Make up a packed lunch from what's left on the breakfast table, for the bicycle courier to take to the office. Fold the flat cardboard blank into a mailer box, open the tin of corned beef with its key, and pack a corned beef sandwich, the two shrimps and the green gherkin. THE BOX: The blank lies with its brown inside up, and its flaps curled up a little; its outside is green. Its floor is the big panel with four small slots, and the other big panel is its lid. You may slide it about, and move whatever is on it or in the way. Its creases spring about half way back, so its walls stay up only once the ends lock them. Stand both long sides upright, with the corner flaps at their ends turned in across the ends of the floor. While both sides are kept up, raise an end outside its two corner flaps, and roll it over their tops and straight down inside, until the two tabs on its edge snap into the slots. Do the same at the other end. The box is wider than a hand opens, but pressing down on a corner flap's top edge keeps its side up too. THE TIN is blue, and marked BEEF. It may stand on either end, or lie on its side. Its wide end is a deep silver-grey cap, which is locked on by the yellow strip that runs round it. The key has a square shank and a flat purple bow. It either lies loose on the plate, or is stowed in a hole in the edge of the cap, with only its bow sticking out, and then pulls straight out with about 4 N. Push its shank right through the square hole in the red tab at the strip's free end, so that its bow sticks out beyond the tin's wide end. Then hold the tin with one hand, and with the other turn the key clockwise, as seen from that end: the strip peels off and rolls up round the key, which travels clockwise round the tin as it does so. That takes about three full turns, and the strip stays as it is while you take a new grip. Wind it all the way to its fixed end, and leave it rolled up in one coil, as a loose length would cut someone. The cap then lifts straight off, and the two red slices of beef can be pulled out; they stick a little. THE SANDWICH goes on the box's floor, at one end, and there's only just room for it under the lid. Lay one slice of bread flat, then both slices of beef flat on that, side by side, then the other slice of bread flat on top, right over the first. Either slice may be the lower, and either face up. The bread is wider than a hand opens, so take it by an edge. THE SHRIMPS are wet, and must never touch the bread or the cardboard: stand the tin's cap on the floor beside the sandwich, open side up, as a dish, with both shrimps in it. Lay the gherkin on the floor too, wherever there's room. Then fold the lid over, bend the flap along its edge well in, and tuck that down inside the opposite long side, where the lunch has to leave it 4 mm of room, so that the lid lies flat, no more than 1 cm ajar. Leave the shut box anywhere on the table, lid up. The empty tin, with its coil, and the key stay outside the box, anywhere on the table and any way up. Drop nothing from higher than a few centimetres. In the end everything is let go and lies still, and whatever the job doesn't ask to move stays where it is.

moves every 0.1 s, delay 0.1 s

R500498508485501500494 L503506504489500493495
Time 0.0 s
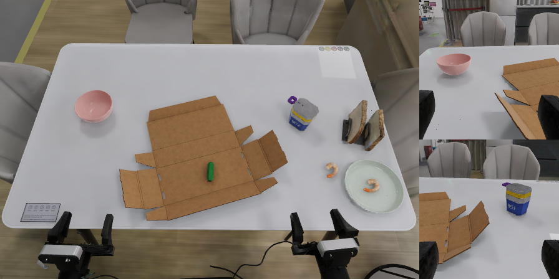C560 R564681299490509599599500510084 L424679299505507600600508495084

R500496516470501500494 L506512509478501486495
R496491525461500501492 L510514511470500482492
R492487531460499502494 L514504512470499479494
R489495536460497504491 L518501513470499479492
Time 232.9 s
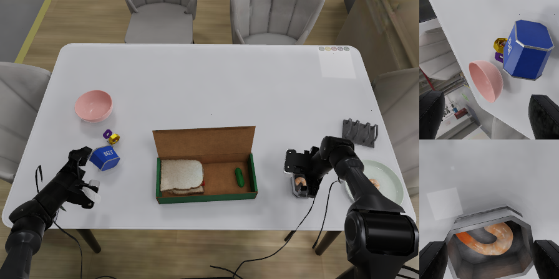C560 R571711333490599504525499597068 L412686338513553584456579458067

R516470505500517500500
R526479506500530499500
R535491507499540499500
R539496507499542499500
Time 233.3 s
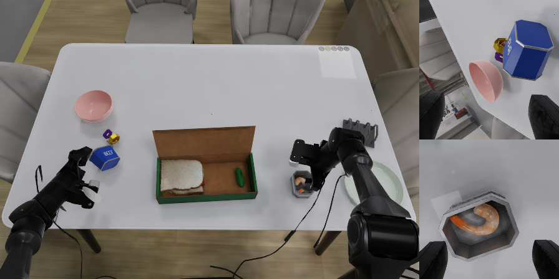C560 R575704335491599506542499591068 L412686338513553584456579458067

R541499507499543500500
R542501505499543500500
R543501504500543500500
R543500503500543499500
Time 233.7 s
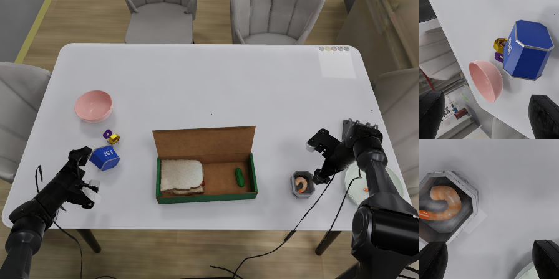C560 R587704338494600508579500562068 L412686338513553584456579458067

R544500502501543499496
R545499502502543499500
R546499500502543499500
R546498499502543499500
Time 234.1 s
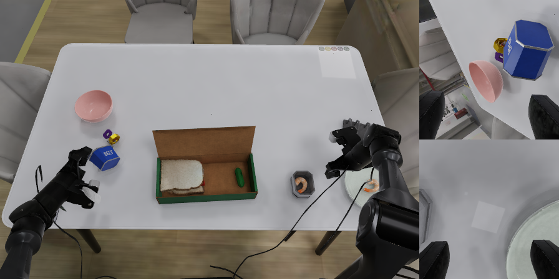C560 R600705338498600508598500519065 L412686338513553584456579458067

R547498497503544498500
R547498496503544498500
R547497494504543498500
R548497492504543498500
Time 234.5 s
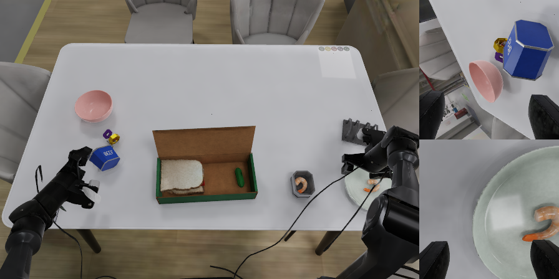C560 R614706337503600508596500472065 L412686338513553584456579458067

R548496490504543498500
R549496489504543497500
R535495492504529497500
R521495496503515497500
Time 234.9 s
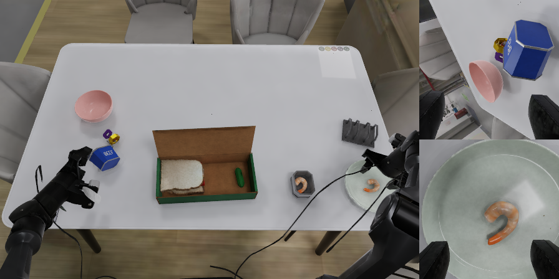C560 R627706334506600507573500432065 L412686338513553584456579458067

R511494500502505497500
R509493502502502497500
R509493501502502497500
R508493500502502497500
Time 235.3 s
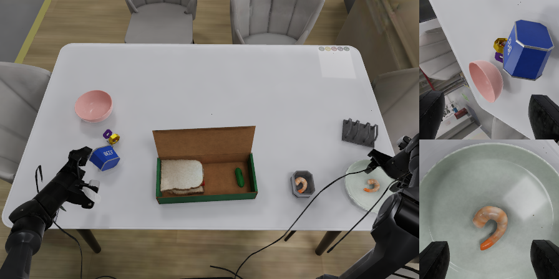C560 R629707333507600507568500427065 L412686338513553584456579458067

R507494500502502497500
R505495501502501497500
R504495502
R502496501
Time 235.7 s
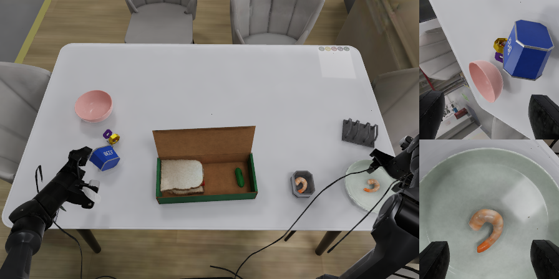C560 R630706333509599507567499426065 L412686338513553584456579458067

R501498500
hold
hold
hold
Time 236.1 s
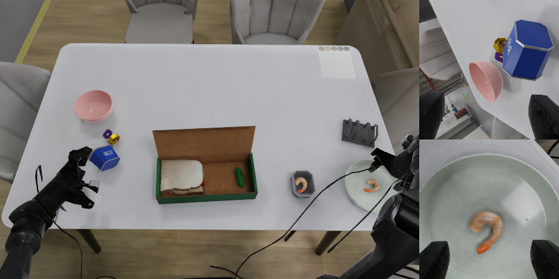C560 R631705333510599509567500425065 L412686338513553584456579458067

hold
R499513500
R499522502500499500500
R499526503
R498526503
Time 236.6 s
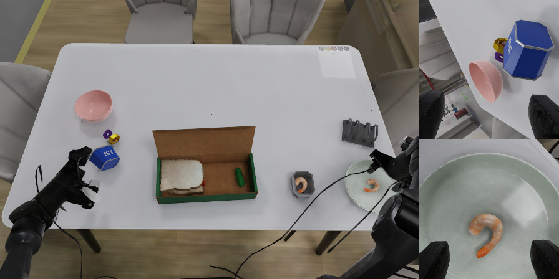C560 R631708333511599509567500425065 L412686338513553584456579458067

R498524502
R497520502
R497515502
R497513503
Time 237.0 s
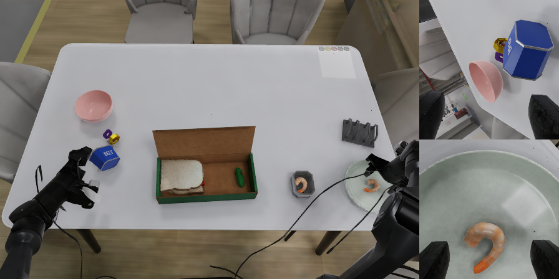C560 R631714333511599509567500425065 L412686338513553584456579458067

R497513503
R496514502
R496515502
R496515502
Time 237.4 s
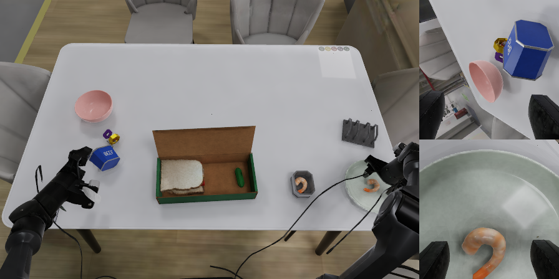C560 R631717333511599510567500425065 L412686338513553584456579458067

R496512502
R496509502
R496506502
R496505502499498501495
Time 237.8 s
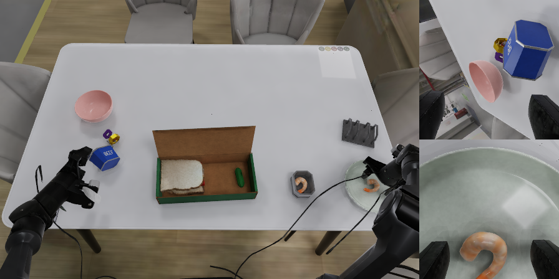C560 R631719333511599509567500425065 L412686338513553584456579458067

R496505502499498501495
R496505502499498501495
R496504501499499501495
R498503501499499501495
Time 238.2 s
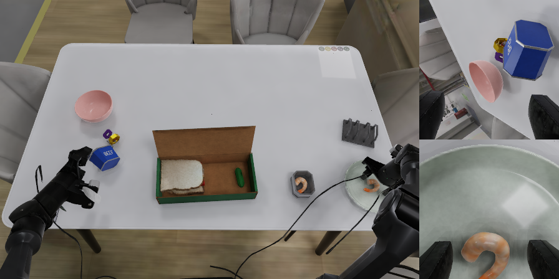C560 R631720333511599509567500426058 L412686338513553584456579458067

R499501501500499501495
R499500501500500500495
R500499501500500500495
R500499501500500500495
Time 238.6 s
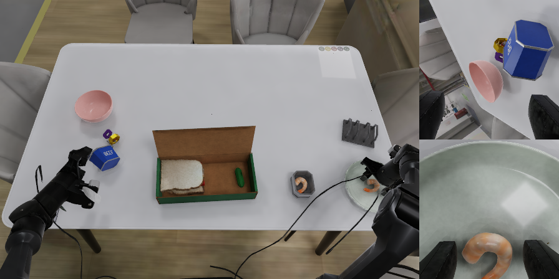C560 R630720334510599508568499426051 L412686338513553584456579458067

R500499500500500500495
R500499500500500500495
R500499500500500500495
R500499500500500500495
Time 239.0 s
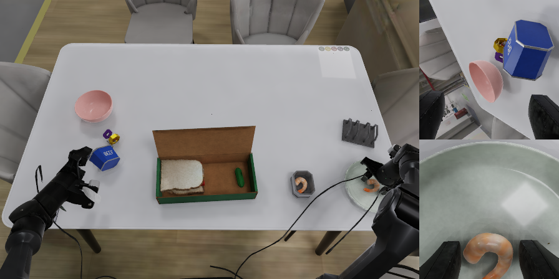C560 R630720334510599508568499426044 L412686338513553584456579458067

R500499500500500500495
R500499500500500500495
R500499500500500500495
R500500500500500500495
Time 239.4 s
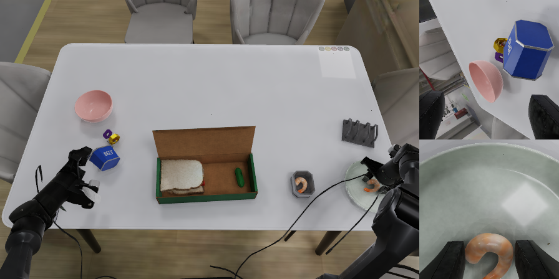C560 R630720334510599509568499426037 L412686338513553584456579458067

R500500499500500500495
R500500499500500501495
R500500500500500500495
R500500499500500500495
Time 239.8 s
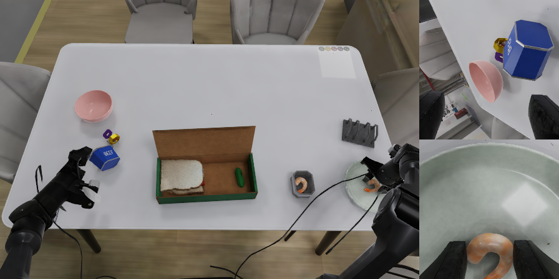C560 R630720334510599508568499427035 L412686338513553584456579458067

R500500500500501500508
hold
hold
hold
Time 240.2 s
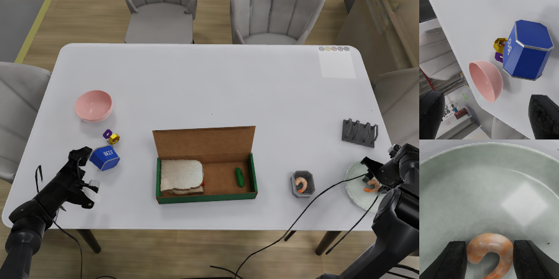C560 R630720334510599508568499427035 L412686338513553584456579458067

R500484500
R499469499
R493458501500498500500
R488453503500496500500
R467468509500487500500
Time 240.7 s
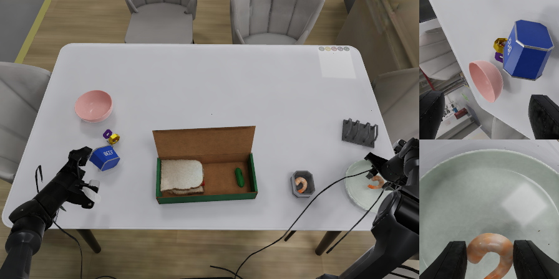C560 R630711334510599509568499427035 L412686338513553584456579458067

R449482515500480500500
R437493516500475500500
R432499512499473500500
R432500507499473500500
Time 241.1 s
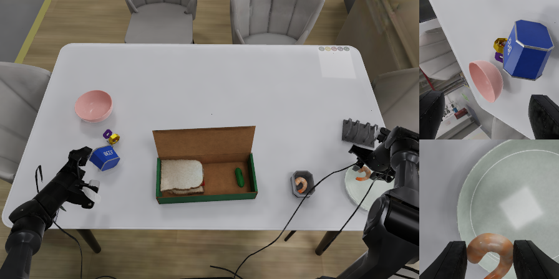C560 R613704338508599510582499443035 L412686338513553584456579458067

R434500505500473500500
R434500501501472500500
R434501498501472500500
R434502492501471500500
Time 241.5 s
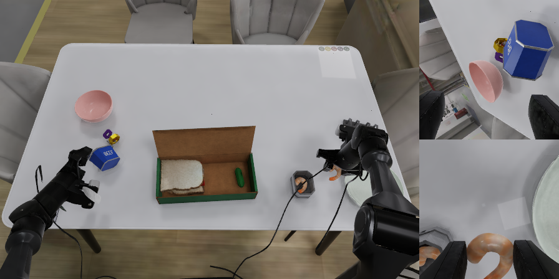C560 R591704339504599511596499471035 L412686338513553584456579458067

R434503489501471500500
R456503492500481500500
R478504497500490501500
R494504500
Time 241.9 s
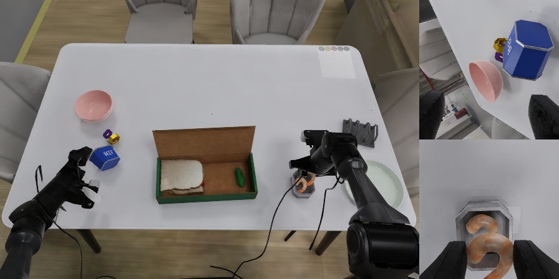C560 R573703336501599512600499498035 L412686338513553584456579458067

R498504500
R499505500
R499505500
R499504500
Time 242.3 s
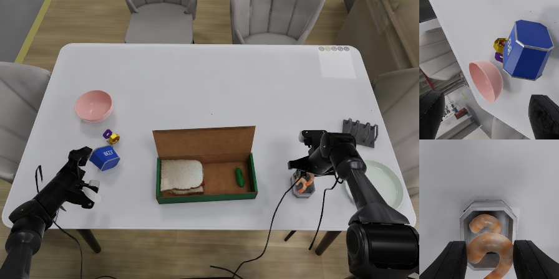C560 R572703336501599513600499500035 L412686338513553584456579458067

R500503500
R500503500
R500502500
hold
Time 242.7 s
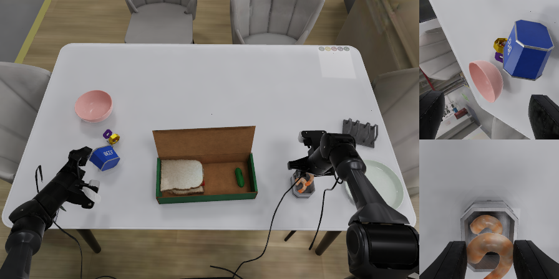C560 R572703336500599513600500501035 L412686338513553584456579458067

hold
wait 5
R500506500
R500511500
R500513500
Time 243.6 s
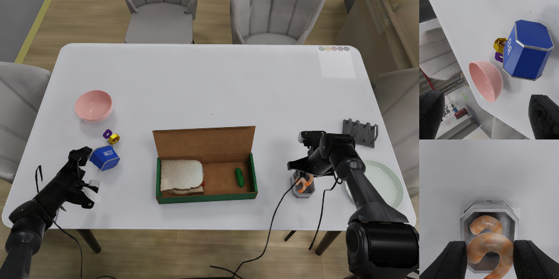C560 R572705336500599512600500501035 L412686338513553584456579458067

R500509500
R500507501
R500507501
R500509500
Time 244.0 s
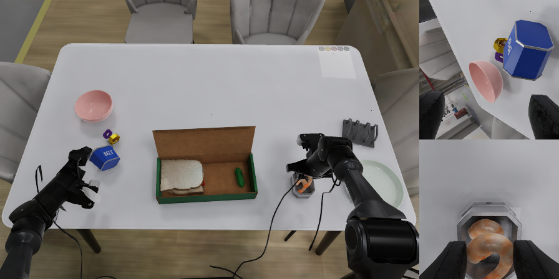C560 R572708336500599512600500500035 L412686338513553584456579458067

R500509500
R500509500
R500506500
R500503500
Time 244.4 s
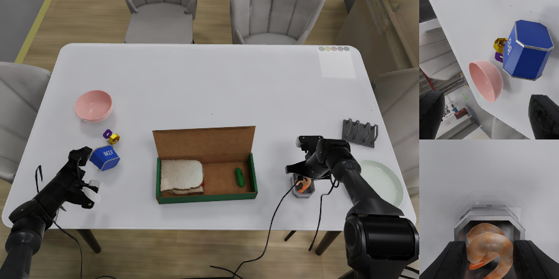C560 R572711336500599512600500500035 L412686338513553584456579458067

R500500500501500500517
R500500500501500500517
R500500500500500500509
hold
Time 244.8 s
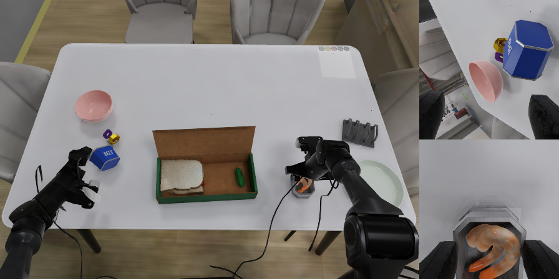C560 R572712335500599512600500500051 L412686338513553584456579458067

hold
hold
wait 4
R499493500
R498486499501500500500
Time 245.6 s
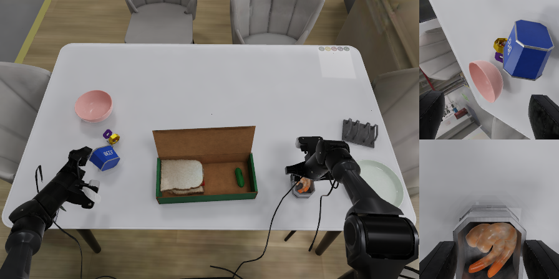C560 R572712336500599513600500500052 L412686338513553584456579458067

R492488496508500500500
R486491493515501500500
R482497491519501500494
R481500494520501500494
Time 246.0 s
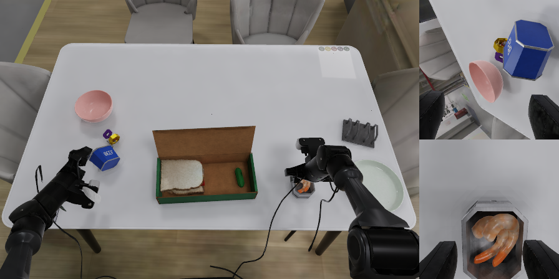C560 R570709333500598521600500500050 L412686338513553584456579458067

R486500498516501500488
R492503502512500499488
R495505504509500499488
R496507505507500499488
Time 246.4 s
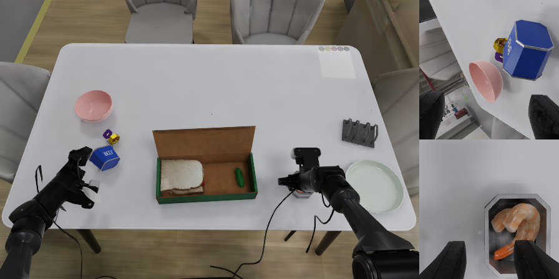C560 R566710330500594534600500499035 L412686338513553584456579458067

R497507505505499499488
R498507506504499499491
R499508505504499500500
R499510505503499500500
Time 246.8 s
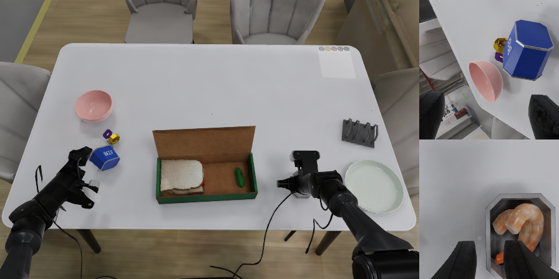C560 R565712330501593538600500498020 L412686338513553584456579458067

R499508505
R498505505
R498503505502499500494
R498503504502499500494
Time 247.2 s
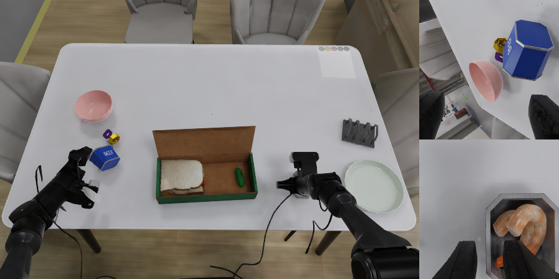C560 R565713330500592538600500499018 L412686338513553584456579458067

R498503504502499500491
R498503504502499500492
R498502503501500500495
R499501502
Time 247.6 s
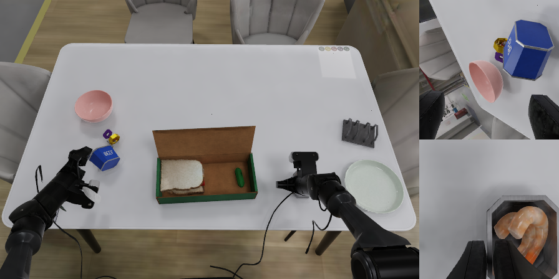C560 R565713331500592539600500499004 L412686338513553584456579458067

R500502502
R499501502
R499501502501500500504
hold
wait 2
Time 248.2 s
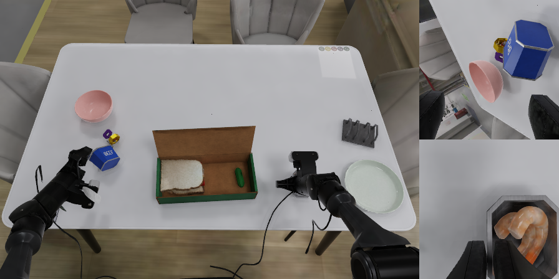C560 R565713331500592540600500499004 L412686338513553584456579458067

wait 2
R500486499
R500470499
R499456498
R497444501
R480445502502498501500
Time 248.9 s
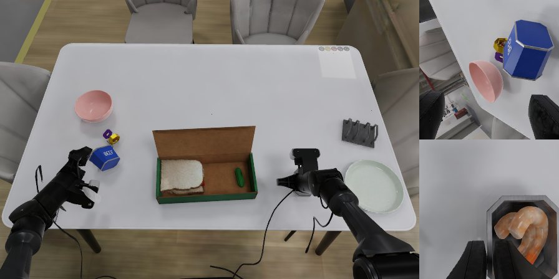C560 R565707331501592538600500499004 L412686338513553584456579458067

R464450502502497502500
R451459503502497502500
R446465504503498502500
R443471504502498501500
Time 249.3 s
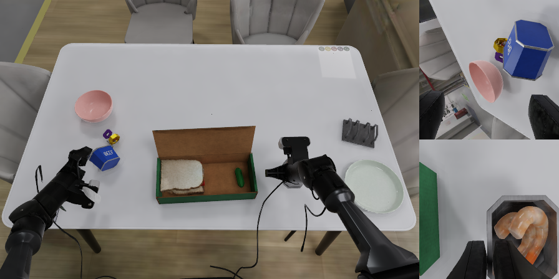C560 R551695333497592539600502503004 L412686338513553584456579458067

R442477504
R442482504
R443485504501500499500
R444489503
